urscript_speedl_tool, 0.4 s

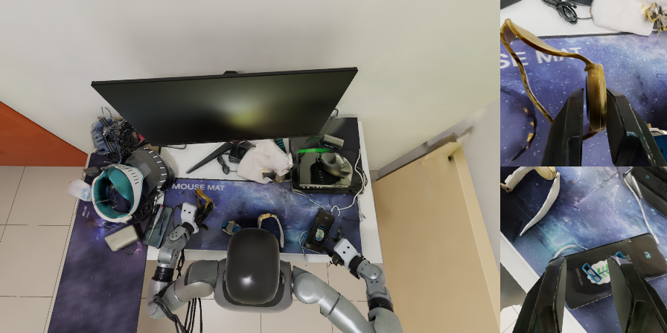R 278 878 16, -53 65 54, 72 0 70, 29. L -155 931 147, 48 50 72, 88 -29 -39, 15. Camera 1013, 1 95 32, 100 -1 0

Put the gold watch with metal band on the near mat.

speedl(in_tool([0.000, 0.000, 0.000, 0.00, 0.00, 0.00]), a=5) # right
rq_move(160) # right
speedl(in_tool([-0.167, -0.027, -0.117, 0.16, -0.67, 0.11]), a=5) # left
rq_move(255) # left
